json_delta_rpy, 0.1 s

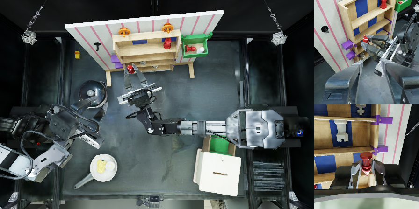R 198 79 235, 93 37 9, -36 93 -2, 18. L 76 151 338, 77 -50 -40, -55 -84 -1, 26. Camera 15 -2 855, 11 -1 -99, 0 -100 1

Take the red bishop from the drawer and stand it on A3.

{"right": {"grip": 0.00}, "left": {"grip": 0.42}}
